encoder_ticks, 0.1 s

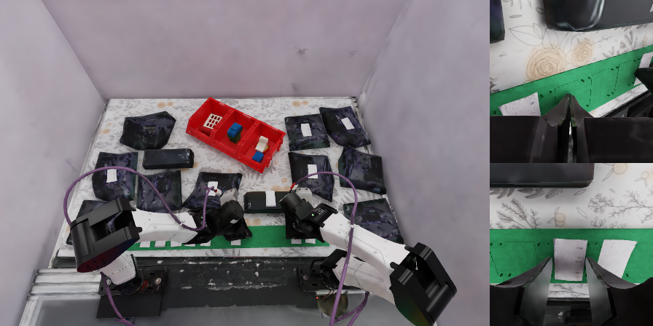R joints 39 61 26 -39 13 37, 141 -211 18, 35 0 -94, 0 -100 0, 37. L joints -65 97 41 5 -4 -70, 145 -54 17, 33 -54 -77, 0 -82 58, 0. Camera -126 -34 912, 52 -1 -85, -2 -100 0
2492,2743,2347,1601,2190,2471,37,1309,3148,2514,2107,2005,1254,0

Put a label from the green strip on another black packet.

2487,2734,2399,1524,2183,2467,27,1309,3153,2512,2092,2002,1257,0
